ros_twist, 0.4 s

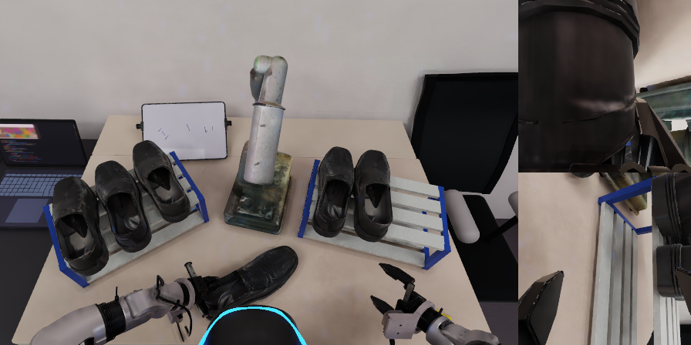R 223 -291 131, 75 51 -42, 52 -7 85, 86. L 249 85 68, 42 -60 -68, 85 52 6, 7. Camera 1 3 837, 61 -3 -79, -2 -100 2

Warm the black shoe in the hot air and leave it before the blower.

right_twist: {linear: {x: 0.000, y: 0.000, z: 0.000}, angular: {x: 0.00, y: 0.00, z: 0.00}}
right_gripper: {position: 0.086}
left_twist: {linear: {x: -0.001, y: -0.002, z: -0.008}, angular: {x: -0.01, y: 0.01, z: 0.00}}
left_gripper: {position: 0.000}
